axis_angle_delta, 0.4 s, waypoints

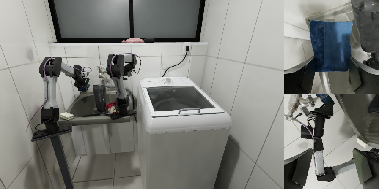R 235 -234 259, 66 54 -52, -59 -5 -80, 86. L 466 6 106, 68 -32 -66, -55 -81 -19, 65. Camera -873 43 535, 83 -41 -38, -45 -90 0

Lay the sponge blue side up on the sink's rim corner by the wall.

right position: 0.0 0.0 -0.1; rotation: 0.43 -0.90 0.02 0.1; gripper: 8.7
left position: 3.5 1.3 -4.9; rotation: -0.09 0.78 0.62 21.8; gripper: 2.3
